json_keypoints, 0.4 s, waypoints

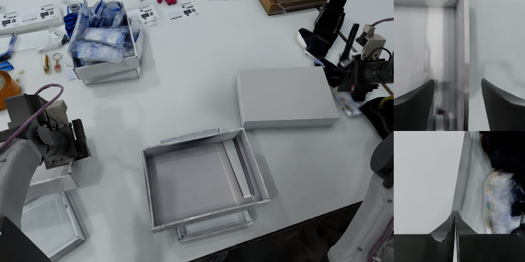R 465 -540 91, 64 10 -76, -7 -98 -18, 0. L 465 263 63, 43 -6 -90, 1 -100 7, 61. Camera 112 20 703, 46 -13 -88, -27 -96 0
{"right": {"points": [387.7, -551.6, 181.9, 465.7, -530.4, 92.5, 464.3, -550.0, 88.9]}, "left": {"points": [412.5, 270.1, 171.0, 465.1, 223.1, 65.9, 464.3, 303.5, 60.4]}}

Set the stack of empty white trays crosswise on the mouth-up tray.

{"right": {"points": [387.7, -551.6, 181.6, 465.7, -530.3, 92.3, 464.2, -550.0, 88.7]}, "left": {"points": [408.4, 265.1, 184.2, 465.3, 246.0, 79.8, 465.6, 265.9, 78.2]}}
